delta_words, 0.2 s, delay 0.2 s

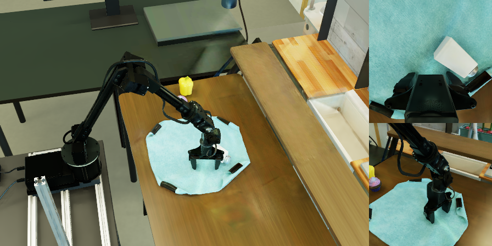R 58 1013 817, 0 100 0, 100 0 -2, 55. Camera 1030, 0 72 70, 100 0 0

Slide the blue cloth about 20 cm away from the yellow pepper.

R right 4 down 8 near 24 tipaway 0 open 1
